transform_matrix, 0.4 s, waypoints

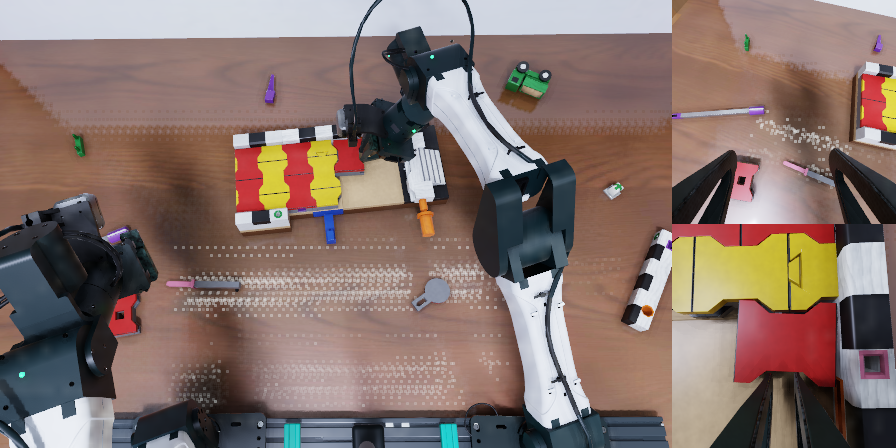R 469 -5 51, -6 51 -86, 99 10 -1, 16. L 243 339 213, 68 25 -69, 33 -94 -1, 67. Camera 54 30 794, 35 2 -93, 0 -100 -2
right matrix: -0.080 0.995 -0.062 0.469 0.856 0.100 0.507 -0.005 0.510 -0.013 -0.860 0.051; gripper: 0.016
left matrix: 0.652 0.334 0.680 0.243 0.225 -0.942 0.248 0.339 0.724 -0.009 -0.690 0.213; gripper: 0.067

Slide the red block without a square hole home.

right matrix: -0.083 0.995 -0.048 0.474 0.859 0.096 0.503 0.002 0.505 0.001 -0.863 0.050; gripper: 0.015
left matrix: 0.652 0.334 0.681 0.243 0.225 -0.942 0.248 0.339 0.724 -0.009 -0.690 0.213; gripper: 0.068
